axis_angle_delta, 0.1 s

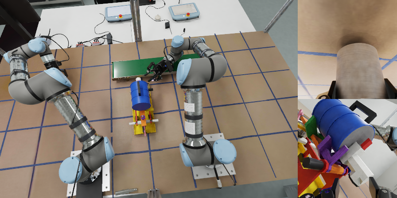R 527 -48 149, -59 81 2, 57 40 72, 48. L 595 587 75, -68 -18 -71, 24 -97 1, 71. Camera -36 -11 1019, 42 -3 -91, -11 -99 -2

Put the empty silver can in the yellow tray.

right position: 0.0 0.0 0.0; gripper: 4.8
left position: 0.1 0.0 1.2; rotation: -0.12 -0.97 0.23 0.1; gripper: 3.1
